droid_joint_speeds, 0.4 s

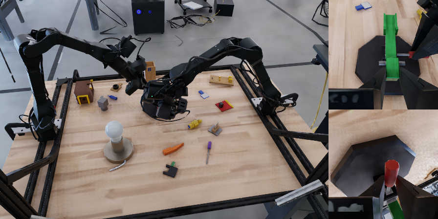R joints 4 126 93 -43 33 -75, 73 4 59, 55 24 -80, 16 91 38, 13. L joints 29 99 62 -16 26 29, 136 51 111, -12 -69 -72, -99 17 0, 16. Camera -659 95 726, 72 -11 -69, -15 -99 0

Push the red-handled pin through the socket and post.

[-0.01, -0.01, -0.02, 0.02, 0.00, -0.02, 1.00, 0.00, 0.00, 0.00, 0.00, 0.00, 0.00, 1.00]
